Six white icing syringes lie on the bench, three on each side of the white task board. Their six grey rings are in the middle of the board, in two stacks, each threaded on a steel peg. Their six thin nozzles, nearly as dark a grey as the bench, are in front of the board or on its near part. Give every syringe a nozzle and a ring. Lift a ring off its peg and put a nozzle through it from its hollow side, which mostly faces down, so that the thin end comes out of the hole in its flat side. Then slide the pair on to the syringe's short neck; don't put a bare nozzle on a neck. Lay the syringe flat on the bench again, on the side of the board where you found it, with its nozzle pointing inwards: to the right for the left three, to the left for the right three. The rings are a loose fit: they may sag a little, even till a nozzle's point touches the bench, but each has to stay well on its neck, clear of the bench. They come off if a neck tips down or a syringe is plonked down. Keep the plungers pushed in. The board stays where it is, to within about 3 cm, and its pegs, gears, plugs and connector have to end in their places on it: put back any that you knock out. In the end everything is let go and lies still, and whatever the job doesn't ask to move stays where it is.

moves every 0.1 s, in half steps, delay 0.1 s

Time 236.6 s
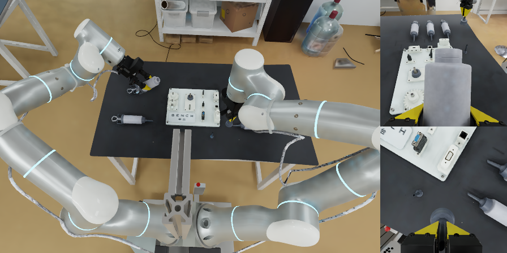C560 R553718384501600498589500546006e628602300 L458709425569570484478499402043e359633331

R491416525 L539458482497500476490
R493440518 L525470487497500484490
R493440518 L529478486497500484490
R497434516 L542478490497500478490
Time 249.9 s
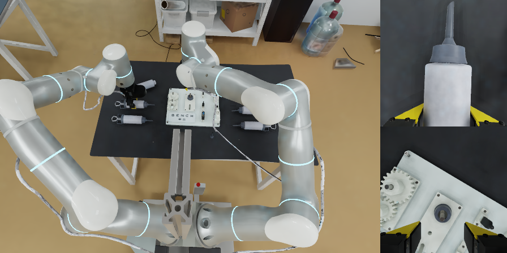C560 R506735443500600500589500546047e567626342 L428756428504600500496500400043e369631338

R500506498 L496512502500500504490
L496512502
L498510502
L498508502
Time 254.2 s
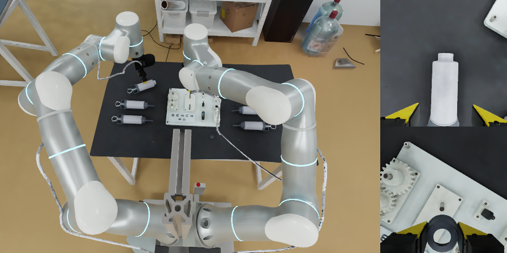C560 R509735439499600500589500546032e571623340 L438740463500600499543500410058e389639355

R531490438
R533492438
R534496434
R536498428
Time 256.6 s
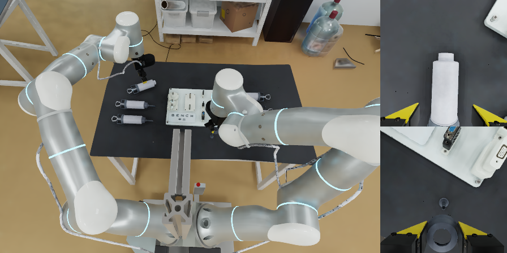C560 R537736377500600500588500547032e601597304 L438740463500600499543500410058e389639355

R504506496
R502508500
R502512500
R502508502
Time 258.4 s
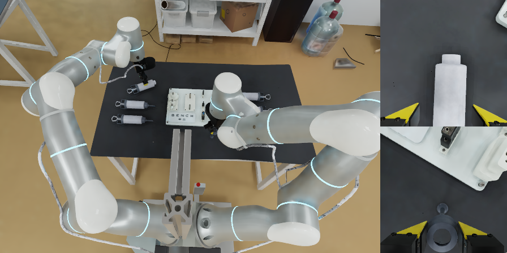C560 R537743379500600500589500546032e595598309 L438749464500600500544500410058e389643357

R491542513 L502548498
R496558506 L502544496
R500560500 L500532492
R502540496 L500516496
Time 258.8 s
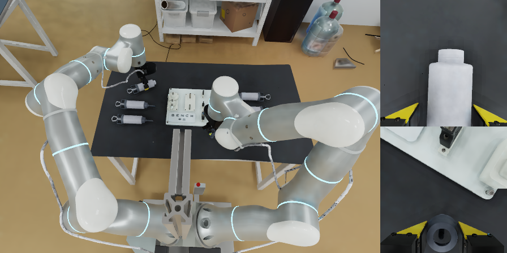C560 R535751382499600501589500546032e589601315 L438756464500600500544500410058e389646359

R502534494 L502508496500500500470
R498530496 L502506496500500500470
R500524494 L502504494500502500483
R500516494 L500504494500502502486
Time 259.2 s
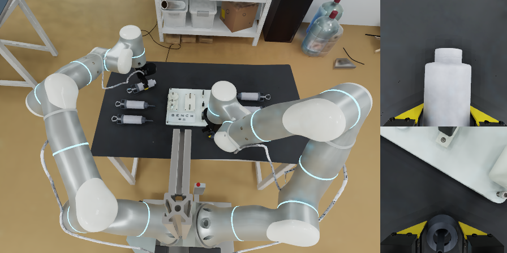C560 R536757382500600500589500546032e584603319 L438757464500600500544500410043e389647360

R498512496 L500504494498502502486
R498508496 L500504496498500500486
R500504496 L502504498
R498500498498500500514 L502504498
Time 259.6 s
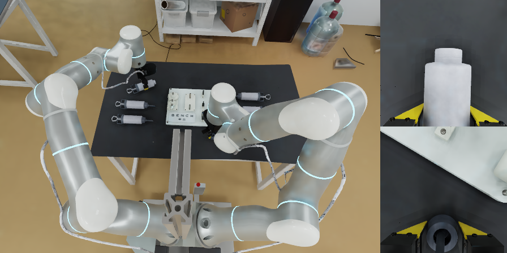C560 R536759381500600500589500546032e583604320 L438757463500600500544500410043e389646360

R498500498498500500509 L502504498
R498498500500500500505e494498496 L502504498
R498498502e492498494 L502504498
R498498502 L502504498
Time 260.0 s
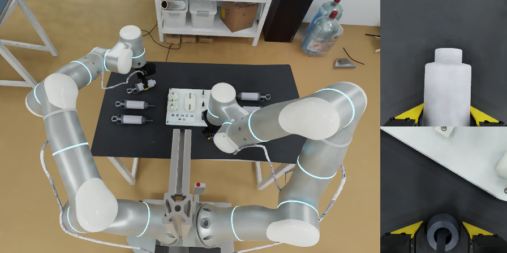C560 R536759381500600499589500546041e583604320 L438757463500600500544500410043e389646360

L502504498
R500492502
R500486502
R498482502
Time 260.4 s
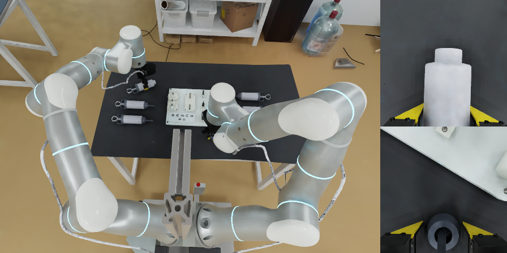C560 R536759381500600499589500547041e583604320 L438757463500600500544500410043e389646360

R498488502
R498490502 L502504498
R500490500
R498486500
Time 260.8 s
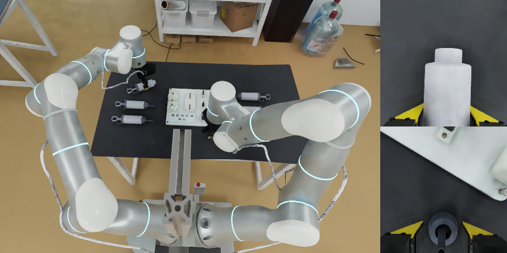C560 R536756381500600500589500546041e584603318 L438757463500600500544500410043e389646360

R498484500
R498490502
R498494502
hold
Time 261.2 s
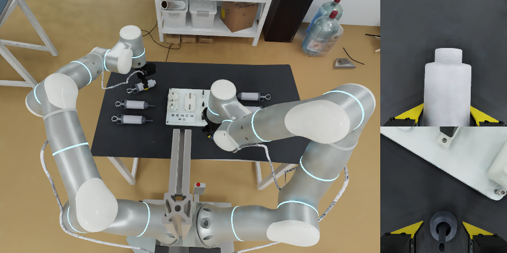C560 R535755381500600500589500546041e585602317 L438757463500600500544500410043e389646360

hold
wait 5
R500500500500500500460 L502490498
R502500500500500500460 L502476498
R502500500500500500475 L506448496504504494490
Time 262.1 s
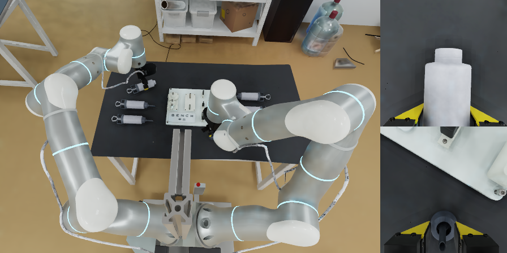C560 R535754381500600500589500547016e585602317 L438757463500600499544499410043e388646359

R500500500500500500495 L510422499507506490490
R500502500500500500495 L506432502508504492490
R500502500500500500495 L514432497509506483490
L523428487511510475490
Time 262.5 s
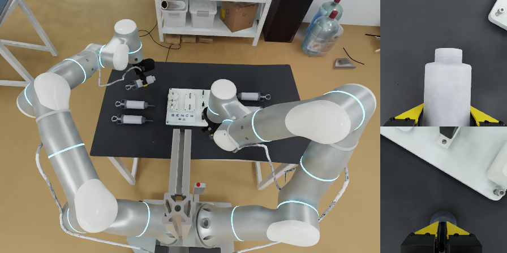C560 R535754381500600500589500546006e586602317 L439747462506600503540500408043e385641355

L513438487509508479490
R500486500 L511438485509508477490
R500472500 L523434481508512472490
R496470502 L515444481507508478490
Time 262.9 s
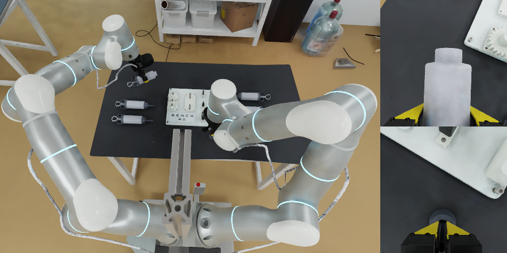C560 R536753381501600499589500546006e587602316 L444735460523597508533500406043e377638349

R496438504 L517444473509508475490
R498406502 L532436458510514467490
R489394513504500506495 L529444452506512470490
R487402513504500506495 L524454455505510474490
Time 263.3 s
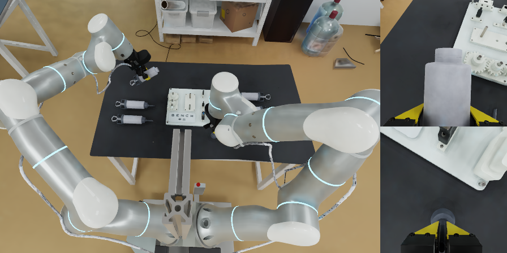C560 R537742380502600498589499546006e594598309 L449724454542590511525500403043e368636342

R492414508 L526460459505510476490
R492436508 L518472471503506484490
R493438514 L516472471503506484490
R499432512 L524462467505508480490
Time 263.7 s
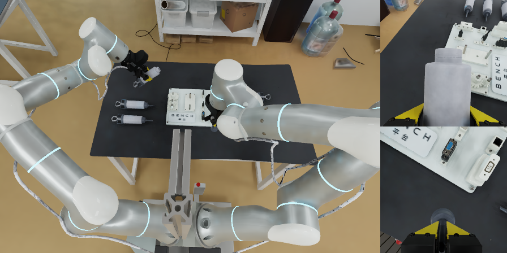C560 R536728381501600499589500546006e603596302 L453718448555583511519500402043e362636337

R493416520 L524458463503508478490
R491438517 L517470473501506484490
R493438520 L517470473503506484490
R499434518 L522464469505510480490
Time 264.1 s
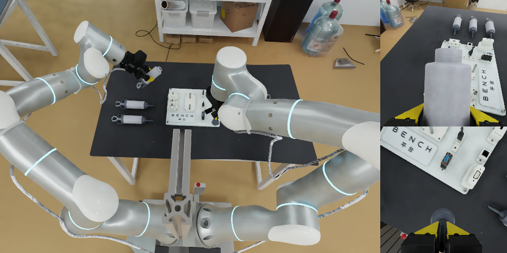C560 R536716383501600499589500546006e608596298 L458712442566574509514500401043e358636333

R493418526 L526460461503510478490
R493438520 L519470473501506484490
R495438520 L521474473501506484490
R499432518 L526468471501508480490
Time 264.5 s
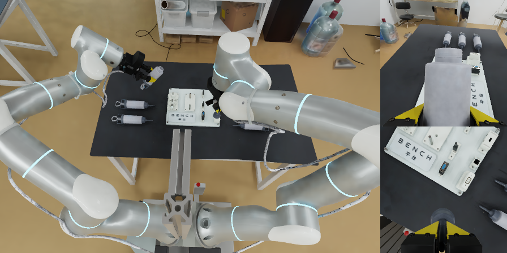C560 R536704386501600499589500546006e611595296 L462706436576565506508500400043e354637330

R493418526 L530468464501510478490
R493438522 L523476473501508484490
R487440523 L531484474501508484490
R485436521 L543484474501510478490
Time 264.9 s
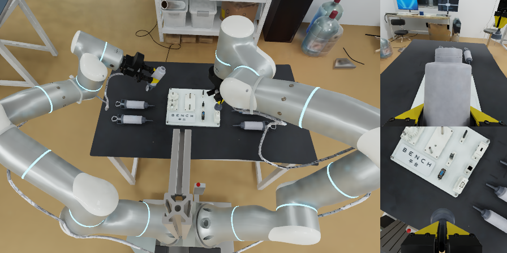C560 R536693389500600499589500546006e611595295 L467702431584554502502500400043e352639329

R480424529 L550486469499510474490
R462434532 L556494469499510474490
R446444535 L560496469497512474490
R440454533 L562496469497512474490
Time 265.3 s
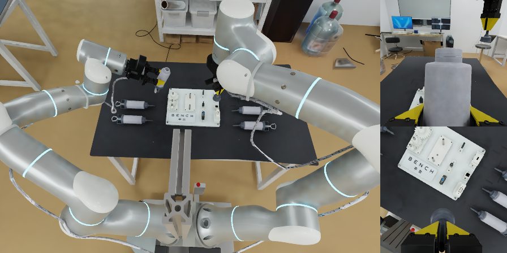C560 R532681394500600499589501546006e607595296 L476700426592539496496500400043e350644332

R438460535 L559496471497512476490
R436464536 L557496471497512476490
R434468536 L557494473497512476490
R451478527 L541496480497508482490
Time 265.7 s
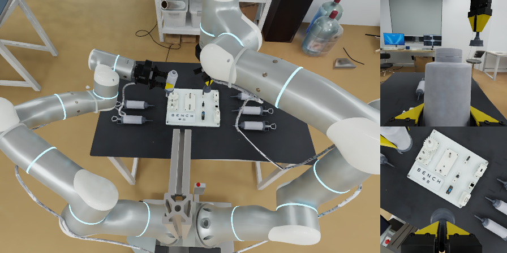C560 R521674400500600499589501546006e595595300 L487699421597523489488500401043e350653338

R449478527 L539496480497508482490
R447476527 L539494482497508482490
R445474529 L541496480497508482490
R453478525 L537494482497506484490
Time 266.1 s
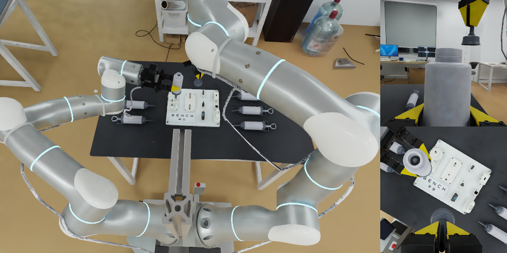C560 R511669405500600499589500546006e585596304 L494699418598511483483500401043e350661343

R471486516 L523494489497504490490
R475492513 L516496493500504494490
R477494511 L512494495500502494490
R477496511 L510494497
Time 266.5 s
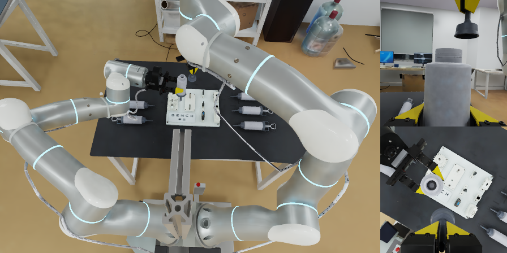C560 R505667408500600500589500546006e579598307 L499699415598504480480499402043e351666346

R478496509 L508496498500502496490
R482496507 L510494495
R486498507 L508496500502502496490
R486498505 L504494502
